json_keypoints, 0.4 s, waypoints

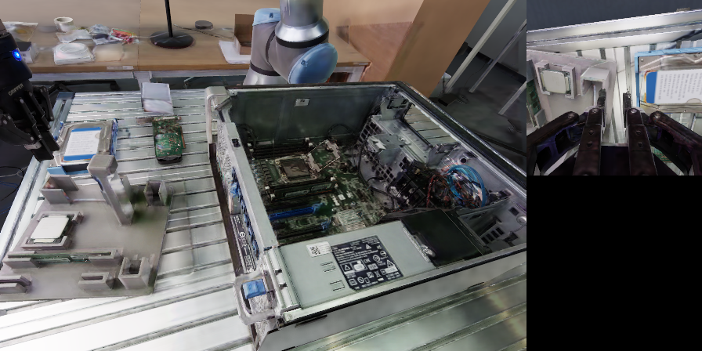R 490 275 91, -8 14 -99, -11 -99 -13, 20. Camera 267 689 418, -28 -63 -72, -95 28 12
{"arm": {"points": [500.0, 258.5, 209.8, 492.7, 294.7, 93.9, 488.3, 255.3, 88.8]}}

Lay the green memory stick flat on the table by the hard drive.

{"arm": {"points": [445.6, 452.4, 207.0, 449.3, 471.7, 86.9, 441.5, 432.3, 87.1]}}
